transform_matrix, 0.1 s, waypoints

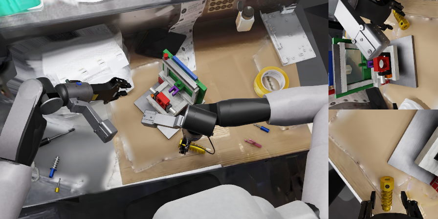R 299 -79 67, 3 4 -100, 78 -63 0, 50. L 485 51 175, 11 -71 -69, -25 65 -71, 22. Camera 108 61 1099, 29 -10 -95, -34 -94 0
right matrix: 0.627 0.778 0.030 0.299 0.777 -0.628 0.037 -0.079 0.048 0.000 -0.999 0.067; gripper: 0.050
left matrix: -0.963 -0.249 0.106 0.485 -0.248 0.654 -0.715 0.051 0.109 -0.714 -0.691 0.175; gripper: 0.022

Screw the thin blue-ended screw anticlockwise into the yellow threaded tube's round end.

right matrix: 0.628 0.778 0.027 0.298 0.777 -0.628 0.039 -0.076 0.047 -0.003 -0.999 0.037
left matrix: -0.963 -0.252 0.099 0.484 -0.245 0.652 -0.718 0.051 0.116 -0.715 -0.689 0.175
